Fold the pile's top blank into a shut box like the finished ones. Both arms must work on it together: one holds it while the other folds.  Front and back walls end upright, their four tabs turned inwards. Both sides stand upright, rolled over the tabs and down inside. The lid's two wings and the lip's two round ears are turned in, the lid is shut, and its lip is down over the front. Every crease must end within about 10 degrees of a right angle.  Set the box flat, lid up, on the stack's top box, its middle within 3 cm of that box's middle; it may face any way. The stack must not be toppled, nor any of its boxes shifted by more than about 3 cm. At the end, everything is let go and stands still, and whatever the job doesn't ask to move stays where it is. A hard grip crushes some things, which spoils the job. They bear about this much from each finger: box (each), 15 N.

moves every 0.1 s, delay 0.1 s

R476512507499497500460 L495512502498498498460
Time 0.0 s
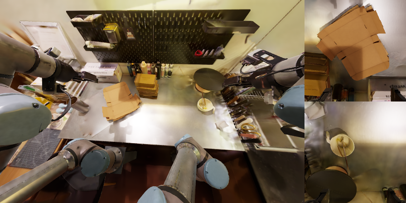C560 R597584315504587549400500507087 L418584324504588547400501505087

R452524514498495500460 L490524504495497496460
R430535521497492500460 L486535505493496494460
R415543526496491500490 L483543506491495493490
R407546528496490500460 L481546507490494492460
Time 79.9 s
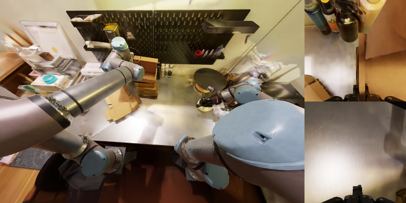C560 R587655322441580502420441513000 L460636385503597526599501485008

L499519501500500503492
L500513501
L501509500
L501505500
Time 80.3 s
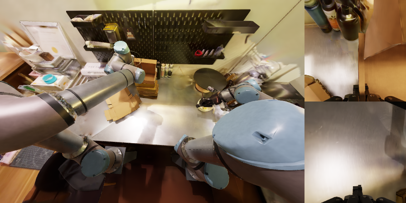C560 R587655322441580502420441513000 L459640385501597526599503485008

L501503500
L501502500
L501502500
L501502500
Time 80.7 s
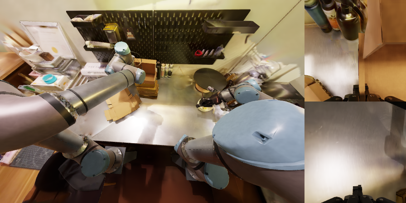C560 R587655322441580502420441513000 L459640385500597526599504485008

hold
hold
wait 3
L499500500500500500516
L499500500500500500516
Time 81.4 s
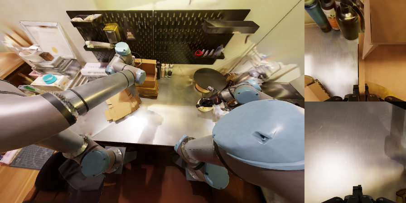C560 R587655322440580502420441513000 L459641385500597526599504485008

L500500500500500500516
L500499500500500500516
L500499500500500500506
hold
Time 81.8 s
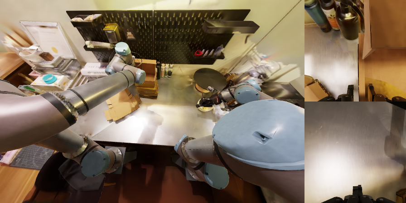C560 R587655322440580502420441513000 L459641385500597526599504485024

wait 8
L499488497500500498500
L498476494
L493462493498500493476
L488452492497500488476
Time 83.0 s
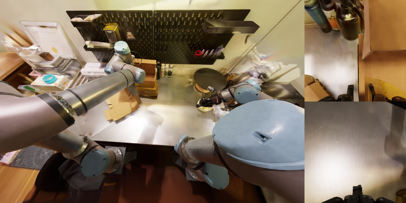C560 R587655322440580502420441513000 L459636384503597525599501485024

L479441497493500479476
L471433501491500472490
L475427519486501477491
L482422535483502484500
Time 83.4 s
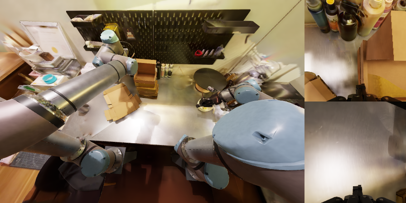C560 R587655322441580502420441513000 L454623384518596520598484486000

L497424551480503495500
L509427562478504502500
L528442561481504511500
L544457557484503518500
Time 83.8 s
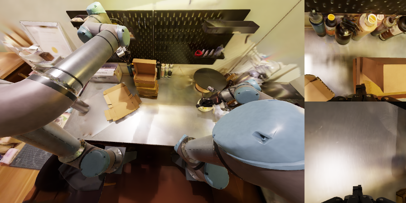C560 R587655322441580502420441513000 L454604397523597503597478486000

L558478547488502522500
L568494538490502524500
L566513522493501519500
L562528509496501513500
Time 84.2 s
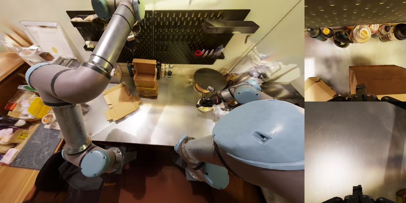C560 R587655322441580502420441513000 L468598409505600493599494486001

L550534500498500508500
L540534496499500504500
L527526496
L517518497
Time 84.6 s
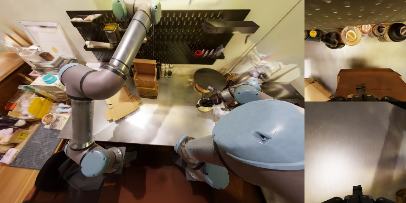C560 R587655322441580502420441513000 L480605409499600491599500486000

L508510490
L502508482
L498511474501500500500
L496513467503500500500
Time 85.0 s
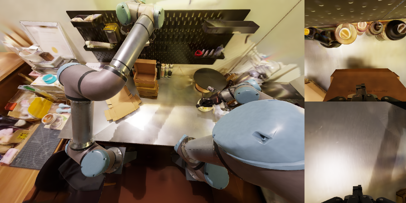C560 R587655322441580502420441513000 L481608407499600491599500486000

L495520463505500499500
L494526459506500499500
L494537459507500499500
L494545459508500499500
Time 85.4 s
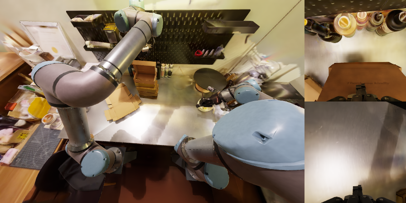C560 R587655322441580502420441513000 L480613397500600496599500486001

L495552466509500499500
L496556472509500499500
L497553481508500499500
L498548488506500499500
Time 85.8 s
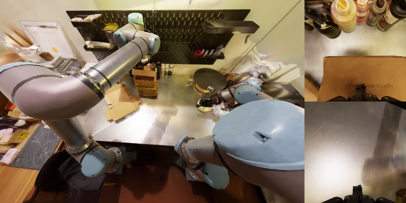C560 R587655322441580502420441513000 L479626390501600504599500486001

L499539494504500499500
L499531497
L500521499
L500513499
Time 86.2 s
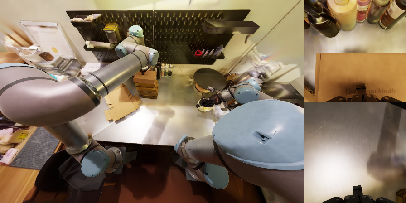C560 R587655322441580502420441513000 L479633389501600506599500486001

L500508499
L500505499
R500500500500500500540 L500489498
R500500500500500500540 L500473496
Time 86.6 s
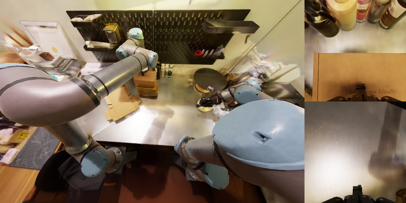C560 R587655322441580502420441513000 L479634389502600507599499486001

R500500500500500500540 L501458490500500501540
R500500500500500500540 L502445485501500500540
R500500500500500500537 L504438476501500500540
R500500500500500500522 L506435469500500500540
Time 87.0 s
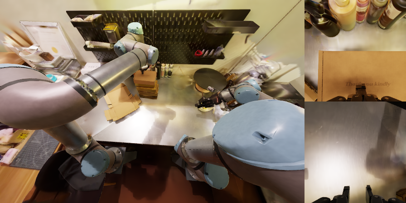C560 R587655322441580502420441513040 L479622386501600507599500486024

R500500500500500500510 L506441468500500500534
R500500500500500500510 L506449470500500500519
L504464478500500500510
L503477486500500500510
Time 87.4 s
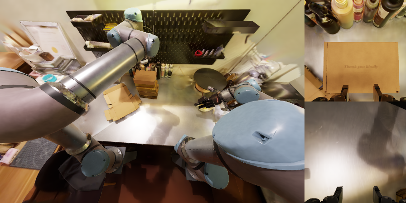C560 R587655322441580502420441513050 L481611379501600507599500486049

L501487492
L501493496
L500496498
L500498499
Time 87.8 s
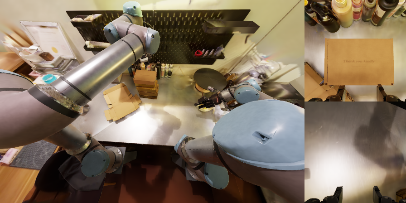C560 R587655322441580502420441513050 L481608377501600506599500486050

hold
hold
hold
hold
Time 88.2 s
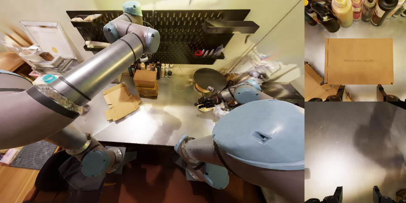C560 R587655322441580502420441513050 L481607377501600507599500486050

hold
hold
hold
hold
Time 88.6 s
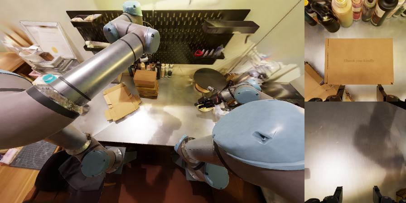C560 R587655322441580502420441513050 L481607377501600507599500486050

hold
hold
hold
hold
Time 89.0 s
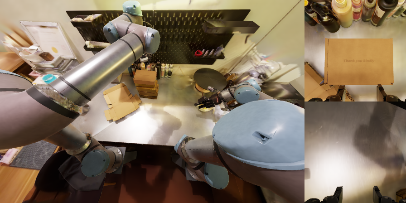C560 R587655322441580502420441513050 L481607377501600507599500486050

hold
hold
hold
hold
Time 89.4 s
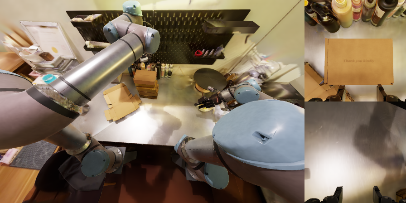C560 R587655322441580502420441513050 L481607377501600507599500486050

done
